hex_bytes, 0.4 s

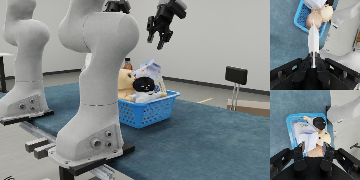R 85 32 1081, -32 87 -37, -71 -48 -51, 50. L -145 -23 1335, -20 80 -57, -28 -61 -74, 5. Camera 342, 0 21 98, 100 0 0

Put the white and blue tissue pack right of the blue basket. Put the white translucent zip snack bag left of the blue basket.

75A7DF8858258DD82A6717407228B87577D680EFFD
